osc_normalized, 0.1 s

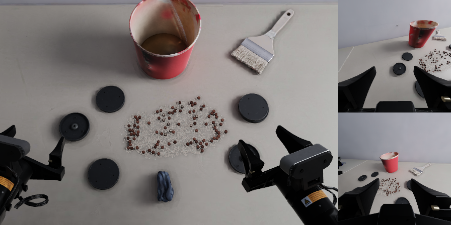R 226 -180 193, 87 41 -26, 38 -91 -16, 79. L 242 261 159, 87 -15 -46, -22 -97 -9, 95. Camera -2 -8 850, 40 1 -92, 0 -100 -1

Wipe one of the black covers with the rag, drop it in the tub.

[-0.023, 0.082, -0.055, -0.011, 0.049, 0.044, -0.56, 0.042, -0.022, -0.049, 0.006, 0.056, -0.034, -0.88]
